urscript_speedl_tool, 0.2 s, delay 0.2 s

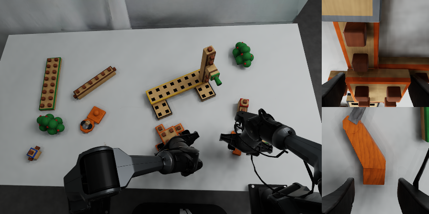R 217 824 161, -2 100 -8, 96 0 -28, 49. L -21 836 198, -24 87 44, -88 -1 -47, 72. Camera 869, -7 93 37, 100 8 0

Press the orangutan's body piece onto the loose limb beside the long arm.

speedl(in_tool([0.000, -0.003, 0.036, 0.00, 0.00, 0.00]), a=5) # right
rq_move(128) # right
speedl(in_tool([0.000, 0.000, 0.000, 0.00, 0.00, 0.00]), a=5) # left
rq_move(75) # left
